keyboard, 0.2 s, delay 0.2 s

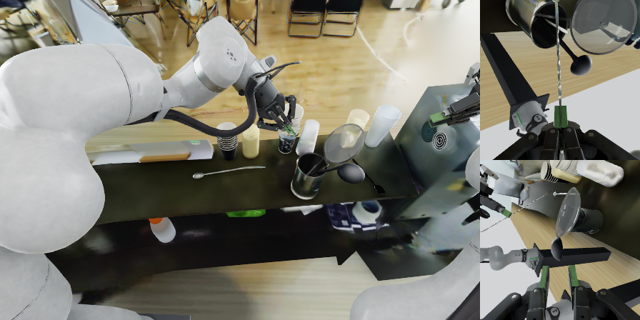R 552 507 530, -88 48 -1, 46 85 27, 28. L 132 509 497, 62 74 -28, 79 -55 28, 3. Camera 868, -2 79 61, 100 2 0

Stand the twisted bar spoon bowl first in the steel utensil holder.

L> d18 r9 w2 k7 q5 j2 x3
